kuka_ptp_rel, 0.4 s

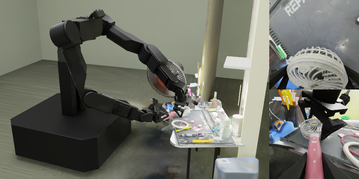R joints -21 -1 40 -47 -5 10 -19, 595 90 27, 70 70 -13, 71 -70 5, 27. L joints 60 -6 -95 33 75 29 -65, 679 172 31, 5 29 -95, -12 -95 -30, 91. Torso joints 277. Base. Camera 1056 -1549 806, -35 87 -34, 93 38 0

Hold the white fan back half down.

R: PTP_REL {A1 0.66, A2 0.52, A3 0.01, A4 -2.96, A5 0.29, A6 -0.76, A7 3.49}
R: GRIP(0.0)
L: PTP_REL {A1 0.07, A2 0.19, A3 -0.13, A4 -0.54, A5 0.21, A6 -0.30, A7 0.13}
L: GRIP(60.5)
